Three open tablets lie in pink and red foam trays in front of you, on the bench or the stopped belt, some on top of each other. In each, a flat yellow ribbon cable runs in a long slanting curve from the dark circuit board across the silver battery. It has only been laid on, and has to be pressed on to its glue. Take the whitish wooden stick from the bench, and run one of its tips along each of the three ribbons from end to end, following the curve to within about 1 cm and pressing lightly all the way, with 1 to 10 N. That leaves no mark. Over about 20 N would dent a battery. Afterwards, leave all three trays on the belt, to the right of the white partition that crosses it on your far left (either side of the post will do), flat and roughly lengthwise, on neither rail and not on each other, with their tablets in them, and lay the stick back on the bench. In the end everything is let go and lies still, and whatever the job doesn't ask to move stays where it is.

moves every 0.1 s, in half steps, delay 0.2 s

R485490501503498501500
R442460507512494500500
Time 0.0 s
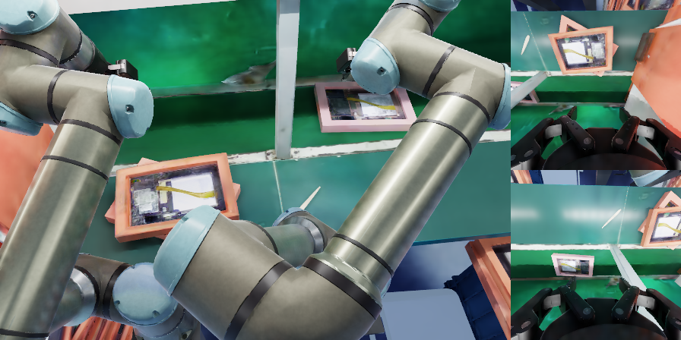C553 R559635417494588546401498490088 L422632402496587549400501491087

R380418507524486503500
R323378494536480508500
R286352465543474515500
R270338426544468522500
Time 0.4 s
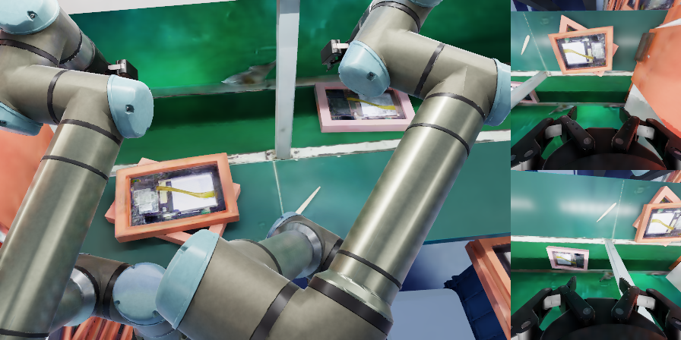C553 R545626418490584554401498484088 L422632402496587549400501491087

R277340390541464525500
R310356370536466528500
R356384376528470526500
R412424411517480518500
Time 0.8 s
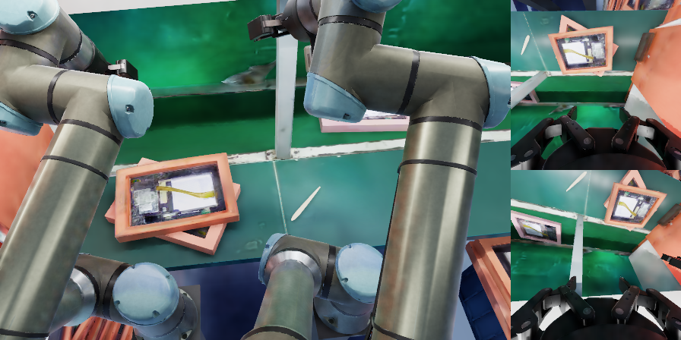C553 R505598404467564569407492464088 L422632402496587549400501491087

R462464457507490508500
R491490487
hold
hold
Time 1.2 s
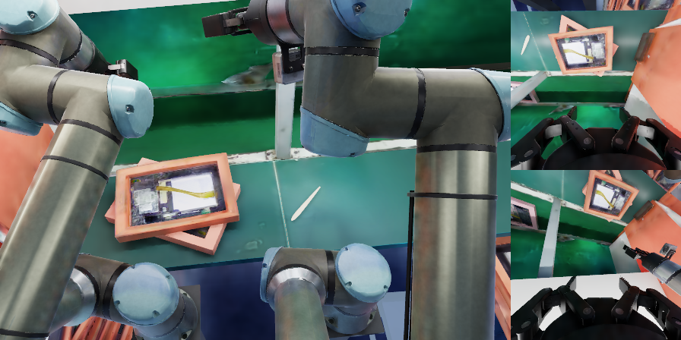C553 R490586390453553571413487452088 L422632402496587549400501491087

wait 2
L515508510497504499500
L555530538493512499500
L618564574486524499500
L684602597477536499500
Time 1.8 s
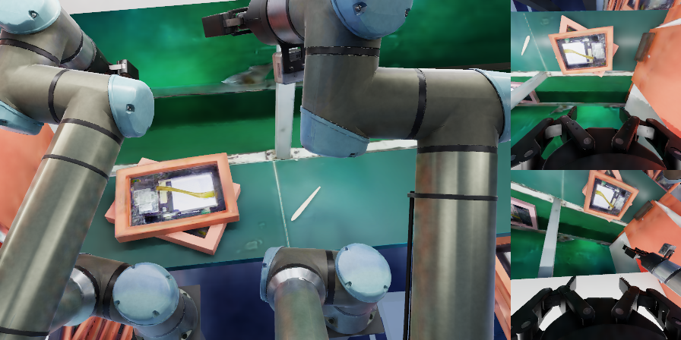C553 R490585389453553571413487452088 L423633404497587548400501492087

L741636593470546500500
L669596553479530500500
L692614529479532503500
L732644502474540507500
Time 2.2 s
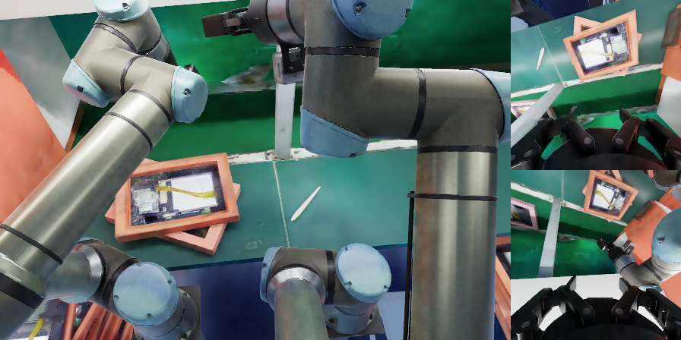C553 R490585389453553571413487452088 L461655420508594533402502517087

L707630498477536508500
L695632464478534510500
L705650433476536511500
L677632437480532509500
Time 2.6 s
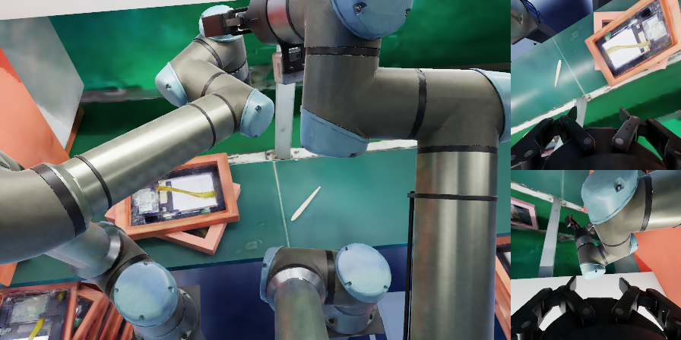C553 R490585389453553571413487452088 L492674420509598520406501535087

L643618424485528510500
L629616411486528512500
L644638389483532514500
L582586425489518509500
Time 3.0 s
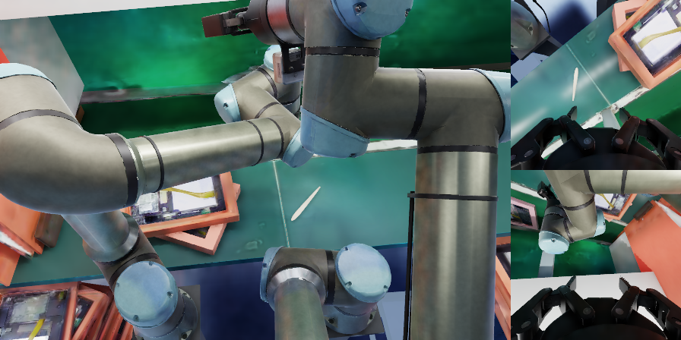C553 R490585389453553571413487452088 L528702404504600505417500556087

L534538466496508505500
L507508492
hold
hold
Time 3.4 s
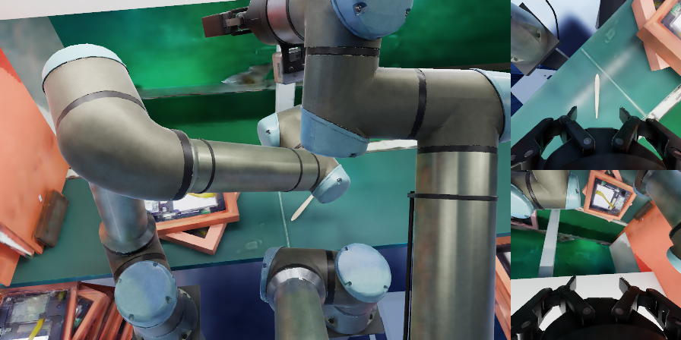C553 R490585389453553571413487452088 L538713395500600500422500562087

hold
L502526499
L500584496
L494636489
L489626488
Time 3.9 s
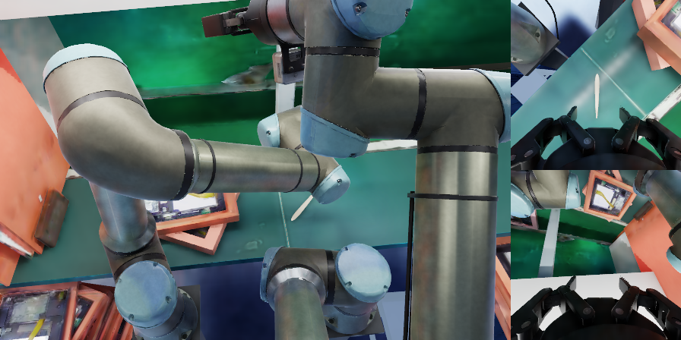C553 R490585389453553571413487452088 L538715395500600500422500562087

L492568490
L498520496
L499502498
hold
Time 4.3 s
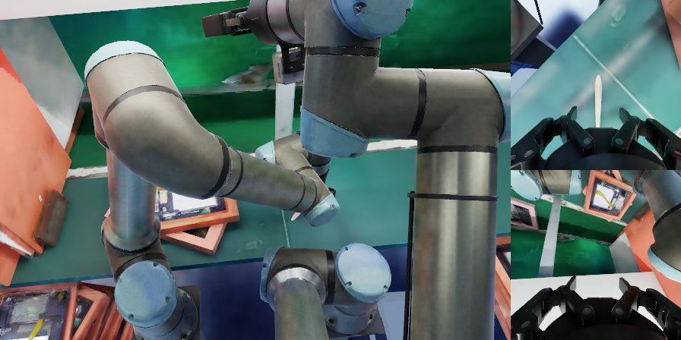C553 R490585389453553571413487452088 L537733393500600500422500562087

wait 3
L500500500500500500460
L500500500500500500460
L500502500500500500460
L500502500500500500460
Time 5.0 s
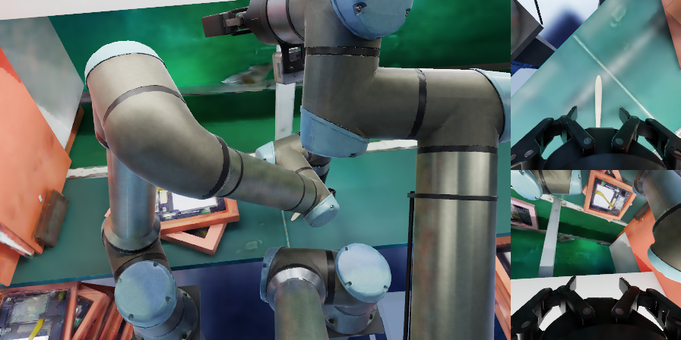C553 R490585389453553571413487452088 L537733393500600500422500562079

L500502500500500500462
L500502500500500500474
L500502500500500500488
hold
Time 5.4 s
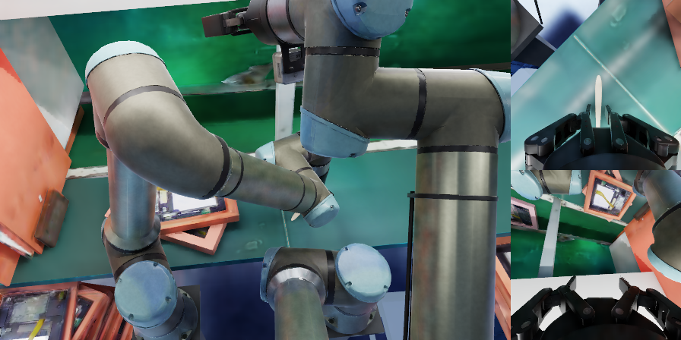C553 R490585389453553571413487452088 L537734393500600500422500562020

hold
L500502500
hold
hold
L500502500
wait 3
L500502500
hold
hold
L500502500
hold
hold
L500502500
hold
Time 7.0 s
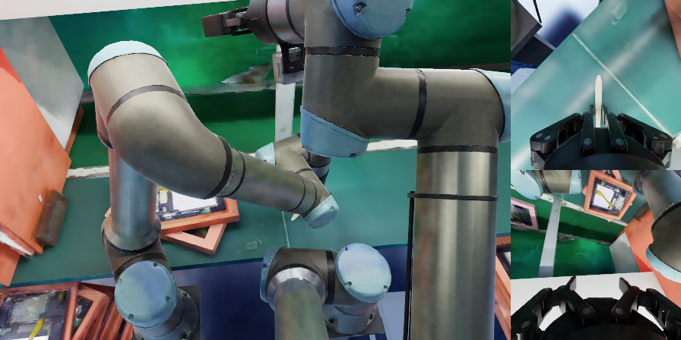C553 R490585389453553571413487452088 L537735393500600500422500562019

hold
L500500500
hold
L500498500
hold
L500498500500500500480
L500498500500500500480
L500498500500500500480
L500498500500500500489
L500498500500500500489
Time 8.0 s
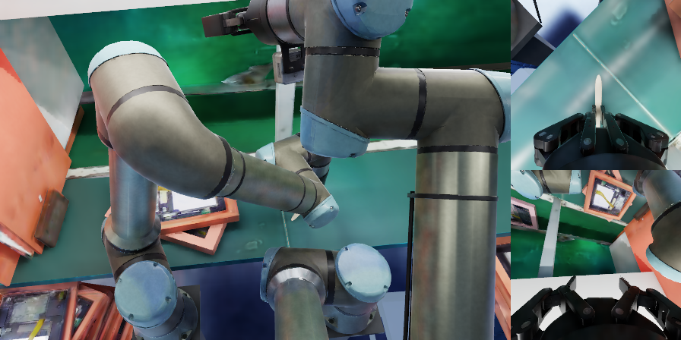C553 R490585389453553571413487452088 L537735393500600500422500562011

L500498500500500500489
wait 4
L493474499499496498490
L487448501497494499490
L472442499491480496490
L464456497485468494490
L451466495482460492490
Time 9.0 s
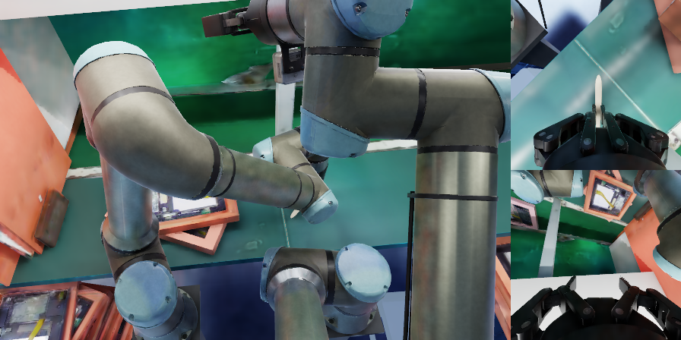C553 R490585389453553571413487452088 L535729393500600499420501560011

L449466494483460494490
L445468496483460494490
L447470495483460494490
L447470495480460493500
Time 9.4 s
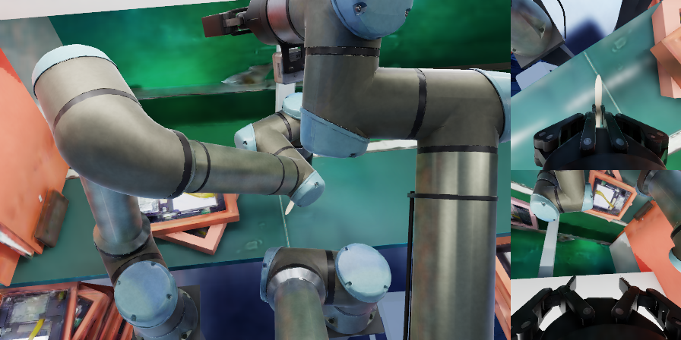C553 R490585389453553571413487452088 L527722393506599489408510539007

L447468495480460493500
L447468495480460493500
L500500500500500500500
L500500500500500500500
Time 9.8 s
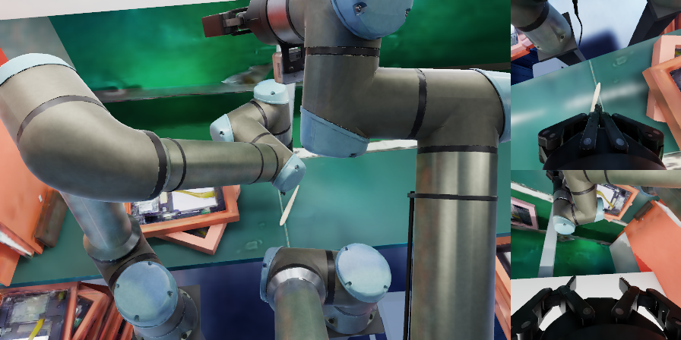C553 R490585389453553571413487452088 L517716392515597480402517513000

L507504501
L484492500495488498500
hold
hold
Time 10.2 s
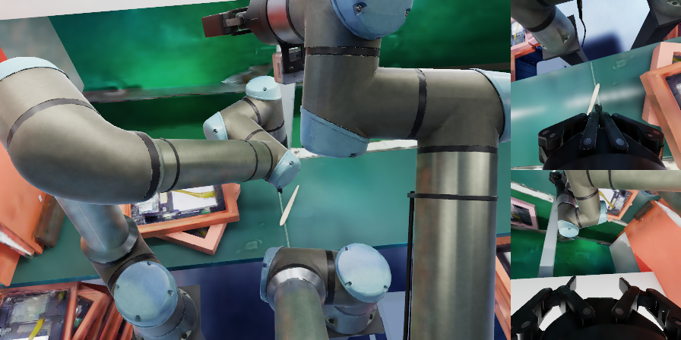C553 R490585389453553571413487452088 L516714392516597479402518509000

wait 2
L506512499506508503536
L513520499510516506536
L518526499516520507535
L518526499514520508523
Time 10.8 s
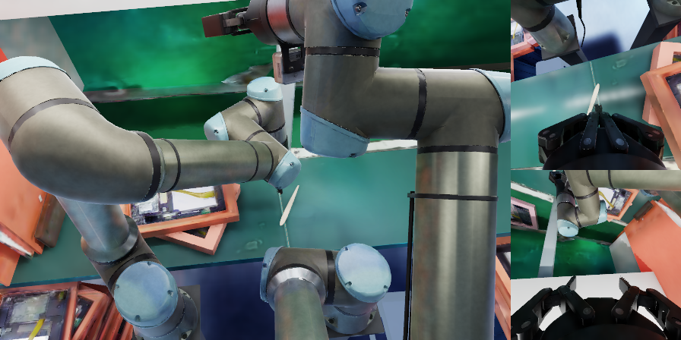C553 R490585389453553571413487452088 L517716392514597481402517512006

L520526498516520507512
L518526499514520508500
L516524500514518508500
L513524499513518507500
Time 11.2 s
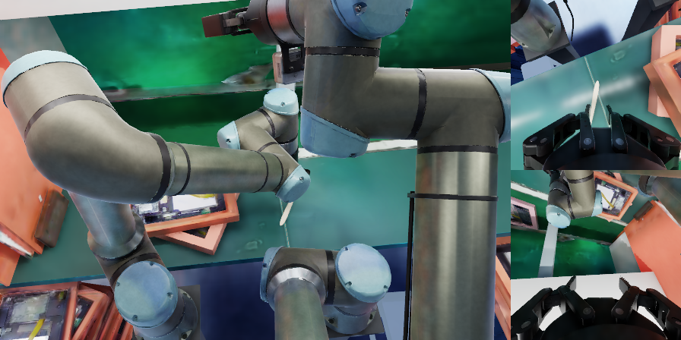C553 R490585389453553571413487452088 L520720392507599488404510526035

L511522499513516507500
L509520500510514506500
L506518499506508503500
L504518500
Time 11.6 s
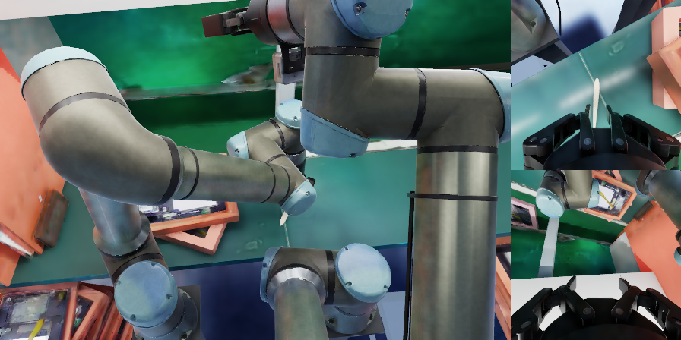C553 R490585389453553571413487452088 L523724392502600496407503536035

L502516499
L503516501501502502500
L502514499
L502512499
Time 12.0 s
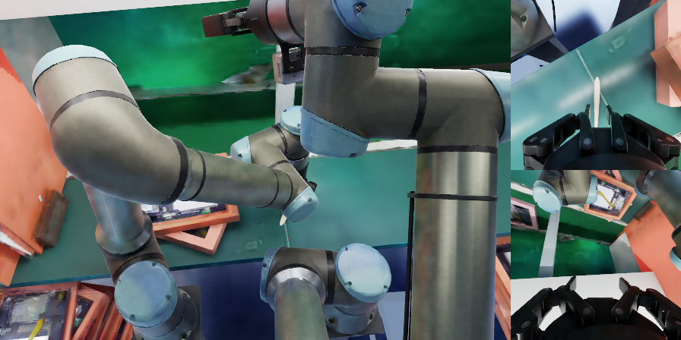C553 R490585389453553571413487452088 L524727392501600498408502539035

L502510499
L502510499
L500510500502502499500
L500510500
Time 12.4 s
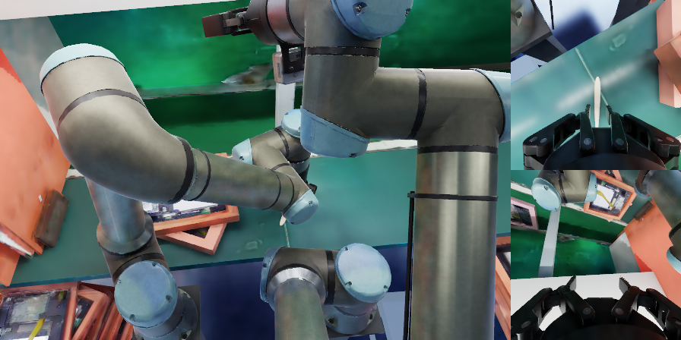C553 R490585389453553571413487452088 L524730392500600498408501539035

L500508500
L503508501
L502506499
L502506499
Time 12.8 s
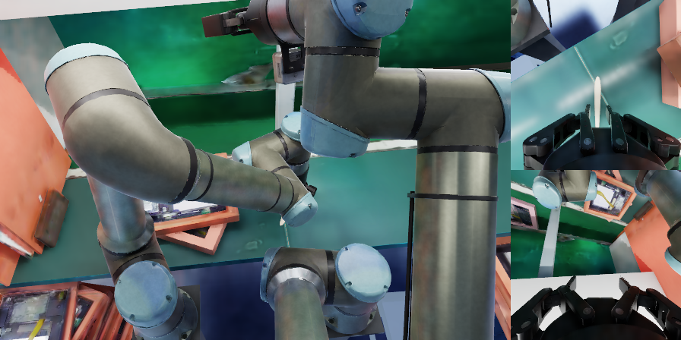C553 R490585389453553571413487452088 L524731392501600499408501540035

L500506500501502502500
L500506500
L500506500
L502506499
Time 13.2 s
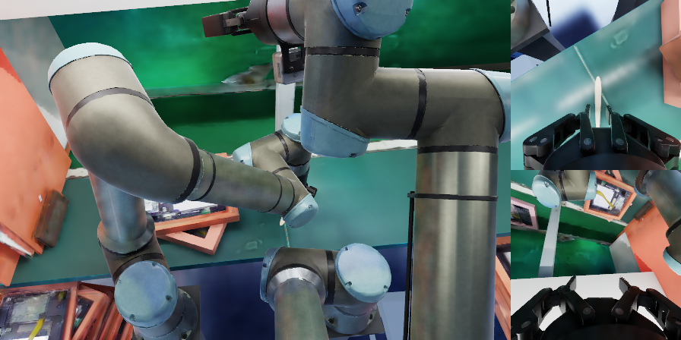C553 R490585389453553571413487452088 L524732392500600499409500541035

L503506501
L500506500
L500506500
L500506500
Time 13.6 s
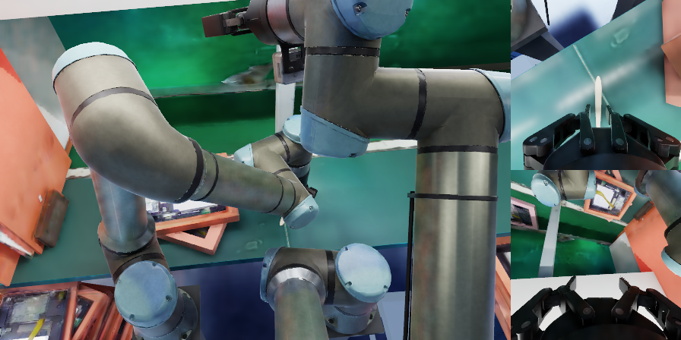C553 R490585389453553571413487452088 L524733392500600499409500541035

hold
hold
hold
hold
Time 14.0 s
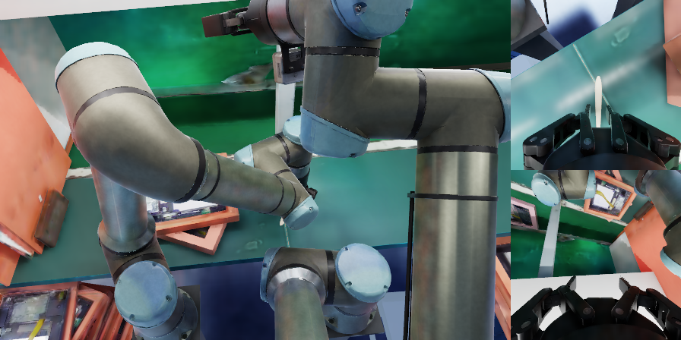C553 R490585389453553571413487452088 L525734392500600499409500541035

L500502500500498500484
L499502498500498500484
L499502498500498500484
L498502496
L499502498
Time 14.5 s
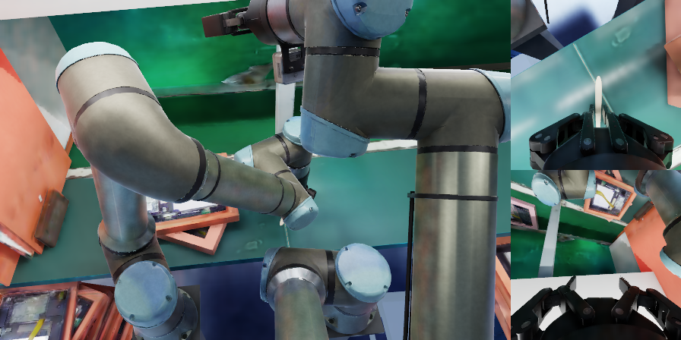C553 R490585389453553571413487452088 L524734391500600499408500540019

hold
L500502500
hold
hold
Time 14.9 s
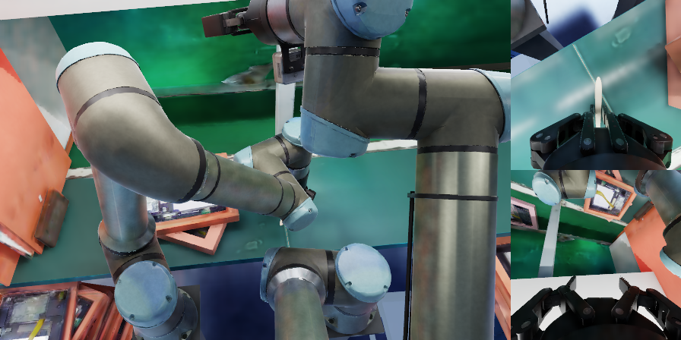C553 R490585389453553571413487452088 L524734391500600499408500540019

L500502500
L500502500500500500480
L500502500500500500480
L500500500500500500481
L497496499500500500488
L500498500500498500488
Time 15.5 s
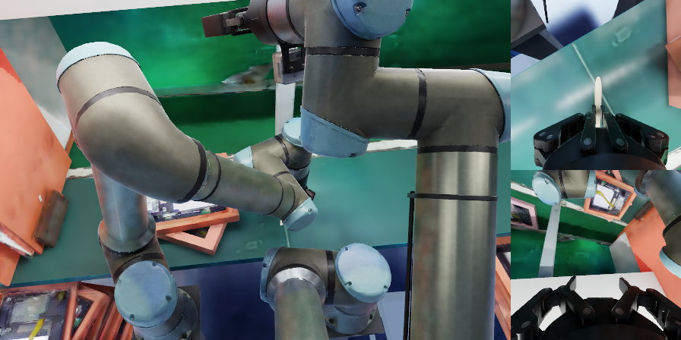C553 R490585389453553571413487452088 L524734391500600499408500540011

L497496499500500500488
hold
hold
hold
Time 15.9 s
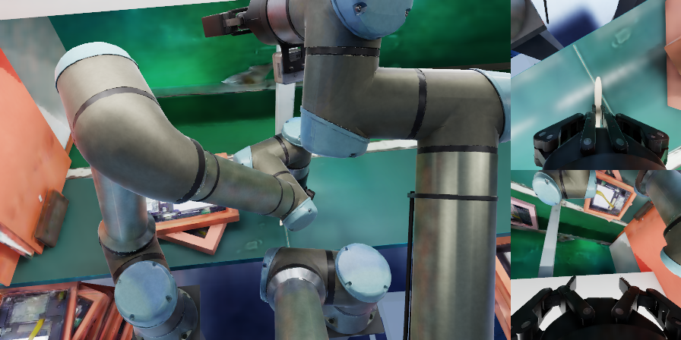C553 R490585389453553571413487452088 L524734391500600499408500540011

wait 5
L496474500500496500490
L488450500499494498490
L479440500493482495490
L470452499486470492490
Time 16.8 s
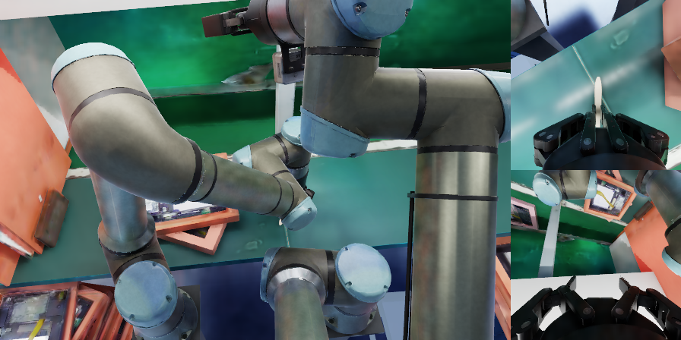C553 R490585389453553571413487452088 L523732391500600499408500539011

L462462498484462491490
L458462498484462491490
L455466497484464491490
L455464497483462489490
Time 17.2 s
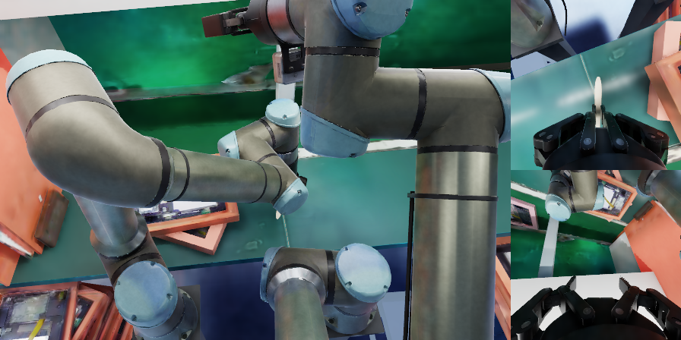C553 R490585389453553571413487452088 L517723391505600492403507521011

L455466497483462489490
L455464497481462490490
L456466499482462492490
L456466499484462491490
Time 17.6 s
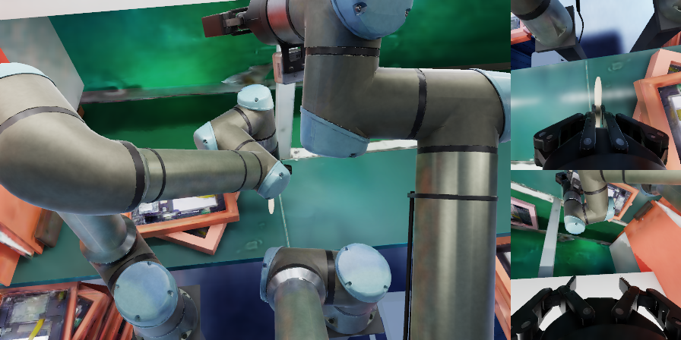C553 R490585389453553571413487452088 L509716390515597483401514496011

L458464498484462491490
L455464497483462489490
L455464497483462489490
L456466499484462491490
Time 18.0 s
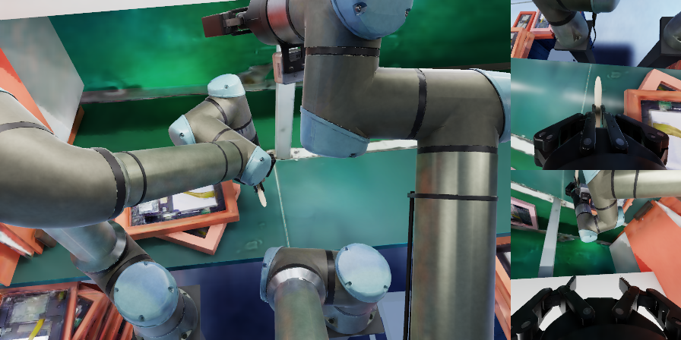C553 R490585389453553571413487452088 L501710390525594477406518471011

L456466499484464491490
L456466499484462491490
L456464499483462489490
L455464497481462490490
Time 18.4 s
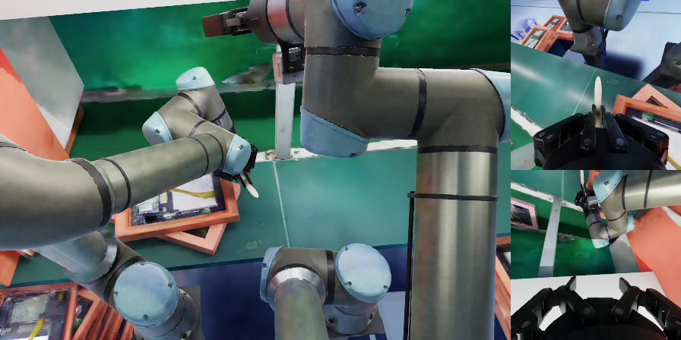C553 R490585389453553571413487452088 L492704390537590475417519447011

L456464499481464490490
L457462501484462491490
L457464501484462491490
L454464500484462491490
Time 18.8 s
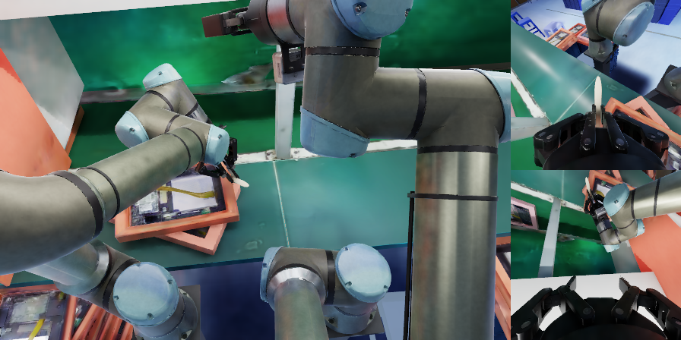C553 R490585389453553571413487452088 L484697389548584475434516427011

L454466500484462491490
L455462502484462491490
L457464501483462489490
L456464499483462489490
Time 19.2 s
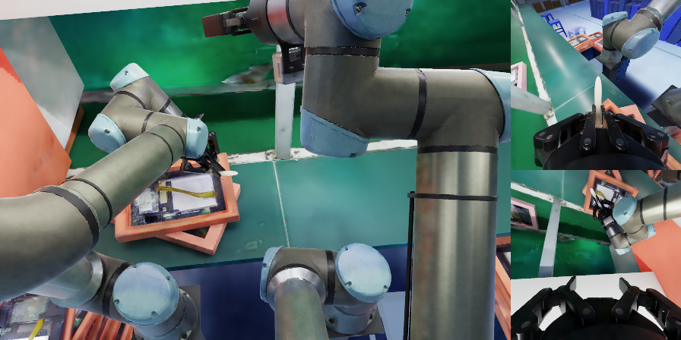C553 R490585389453553571413487452088 L475690389560578480457510410011

L455464502484462491490
L454464500484462491490
L471476502490476494490
L489488501496490497490
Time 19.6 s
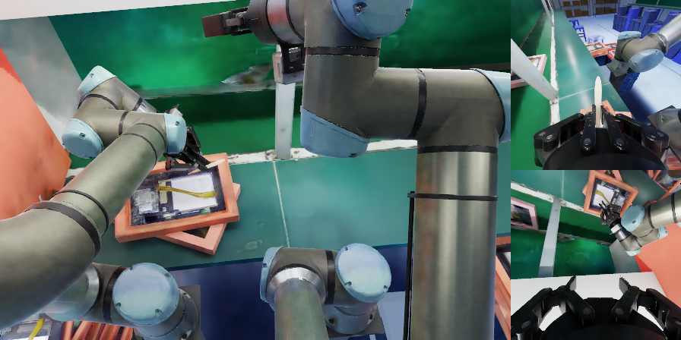C553 R490585389453553571413487452088 L467684389567573487478503403011

hold
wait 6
R494524510493500504500
R483592535471500514500
R464686559444502526500
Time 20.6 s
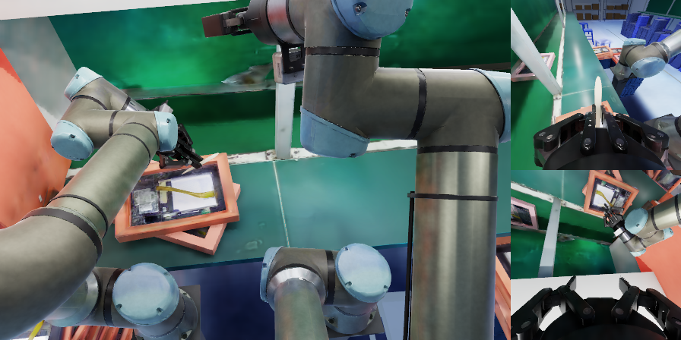C553 R490586389453553571413487452088 L465682389569571490485500401011

R448768558418504538500
R437810530405508543500
R458704507436506529500
R459696479437510526500
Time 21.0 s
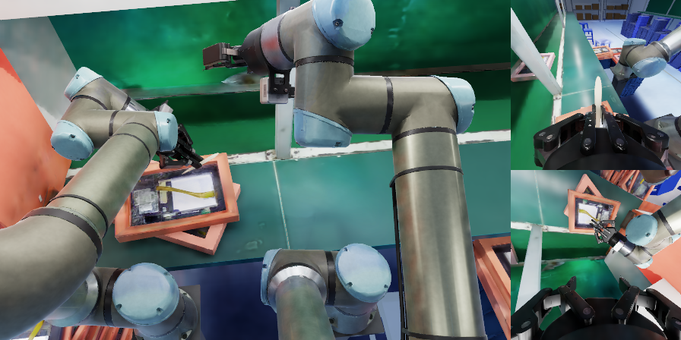C553 R483621398443567549418456465088 L465682389569571490485500401011

R459696454432512526500
R453730435419514526500
R471640447448510517500
R487562473476504506500
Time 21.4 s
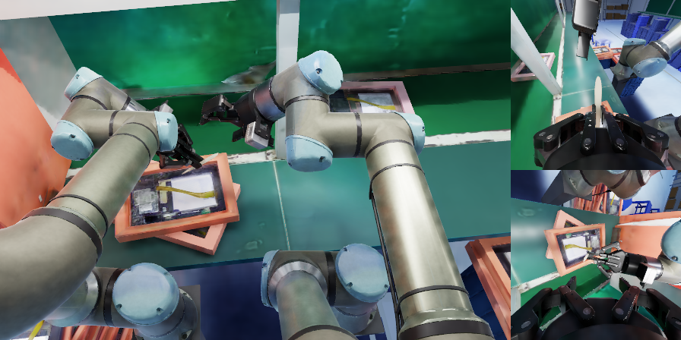C553 R475662393433571520427432497088 L465682389569571490485500401011

R496514493495502503500
hold
hold
hold
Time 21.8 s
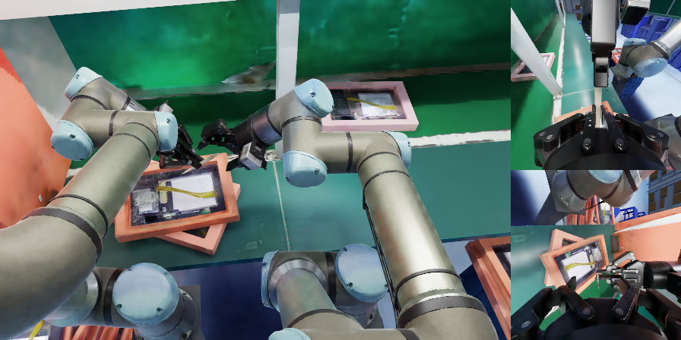C553 R472674388430570511431429510088 L465682389569571490485500401011

hold
R500500500500500500460
R500500500500500500460
R500500500500500500460
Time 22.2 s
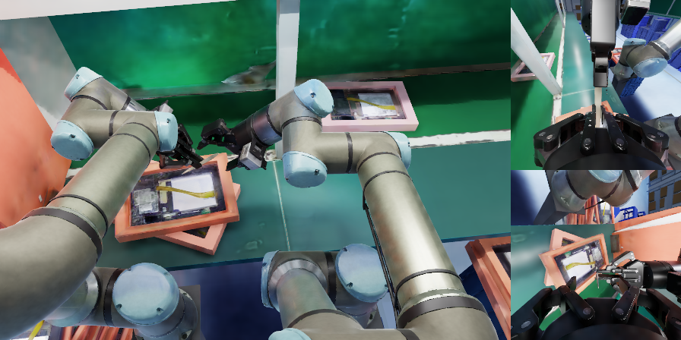C553 R472674388430570511431429510088 L465682389569571490485500401011

R500500500500500500460
R500500500500500500460
R500500500500500500460
R500500500500500500461
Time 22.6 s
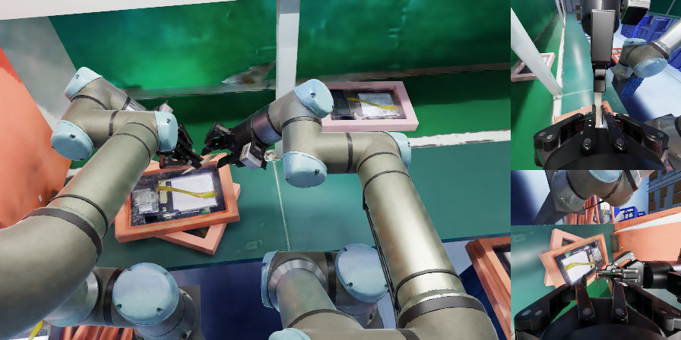C553 R472674388430570511431429510043 L465682389569571490485500401011

R500500500500500500476
R500500500500500500491
hold
hold
